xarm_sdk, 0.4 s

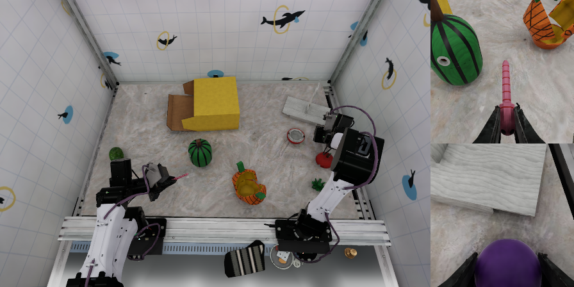R 423 -457 24, 66 -10 -74, -15 -99 -1, 49. L 147 175 138, 38 -80 -47, -90 -43 1, 12. Camera -165 -14 946, 50 4 -87, 2 -100 -3
right.set_servo_cartesian([423.0, -456.7, 24.2, -179.0, -42.2, -9.6])
right.set_gripper_position(457)
left.set_servo_cartesian([146.8, 175.2, 137.9, 179.2, -61.9, -63.6])
left.set_gripper_position(106)

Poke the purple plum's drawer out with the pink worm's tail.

right.set_servo_cartesian([405.1, -414.2, 80.7, -179.4, -43.4, 1.1])
right.set_gripper_position(429)
left.set_servo_cartesian([146.6, 175.3, 137.6, 179.1, -61.8, -63.7])
left.set_gripper_position(0)
